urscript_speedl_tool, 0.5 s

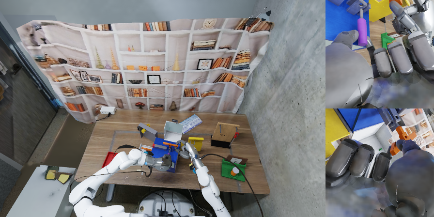R 74 1050 547, -82 43 37, -40 3 -92, 8, tips -48 -148 233, -47 -164 232, -21 -135 138, -1 -137 134, 13 -143 127. L 20 1106 487, 37 49 79, 92 -8 -38, 12, tips -59 155 214, -60 177 215, -33 154 123, -15 157 118, 1 164 112. Camera 1343, -1 77 64, 100 1 0

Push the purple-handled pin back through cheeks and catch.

speedl(in_tool([0.029, 0.001, 0.013, -0.03, 0.04, 0.02]), a=5) # right
rq_move(255) # right
set_thumb([0.000, 0.000, 0.000]) # right
set_index([0.000, 0.000, 0.000]) # right
set_middle([0.000, 0.000, 0.000]) # right
set_ring([0.000, 0.000, 0.000]) # right
set_little([0.000, 0.000, 0.000]) # right
speedl(in_tool([-0.002, -0.002, 0.001, 0.03, 0.11, -0.02]), a=5) # left
rq_move(255) # left
set_thumb([0.000, 0.000, 0.000]) # left
set_index([0.000, 0.000, 0.000]) # left
set_middle([0.000, 0.000, 0.000]) # left
set_ring([0.000, 0.000, 0.000]) # left
set_little([0.000, 0.000, 0.000]) # left
